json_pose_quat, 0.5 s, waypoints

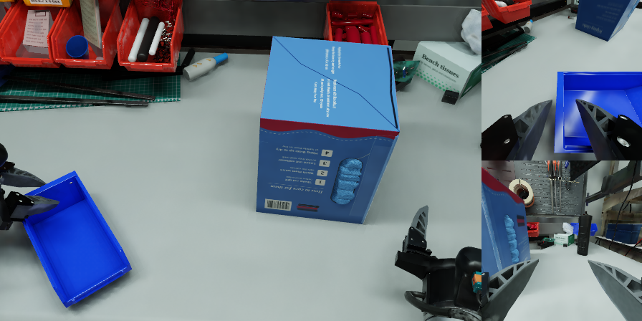R 446 -283 102, 98 -21 -5, -21 -98 -1, 76. L 466 338 52, 46 -53 -71, -76 -65 -1, 37. Camera 73 -8 658, 63 5 -77, 9 -100 0
{"right": {"position": [0.446, -0.283, 0.102], "rotation": [0.070, 0.719, -0.078, 0.687], "gripper": 0.076}, "left": {"position": [0.466, 0.338, 0.052], "rotation": [0.157, 0.840, -0.387, 0.347], "gripper": 0.037}}

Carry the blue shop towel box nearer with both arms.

{"right": {"position": [0.474, -0.280, 0.123], "rotation": [0.088, 0.686, 0.072, 0.719]}, "left": {"position": [0.469, 0.320, 0.112], "rotation": [0.120, 0.792, -0.446, 0.400], "gripper": 0.038}}
